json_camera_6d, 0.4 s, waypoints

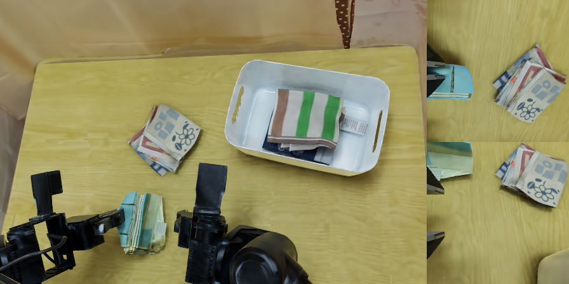R -31 156 775, -9 -2 100, 99 14 10, 45. L -205 159 806, 48 -13 87, 85 -15 -50, 10. Camera 860, -20 -27 -94
{"right": {"position": [-0.031, 0.156, 0.775], "rotation": [0.137, -0.990, -0.011, 0.986, 0.136, 0.097], "gripper": 0.045}, "left": {"position": [-0.205, 0.159, 0.806], "rotation": [-0.195, -0.980, -0.038, 0.853, -0.151, -0.499], "gripper": 0.010}}

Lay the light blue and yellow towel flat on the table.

{"right": {"position": [-0.031, 0.156, 0.775], "rotation": [0.137, -0.990, -0.012, 0.986, 0.136, 0.096], "gripper": 0.044}, "left": {"position": [-0.243, 0.171, 0.851], "rotation": [-0.189, -0.981, -0.043, 0.863, -0.146, -0.484], "gripper": 0.000}}
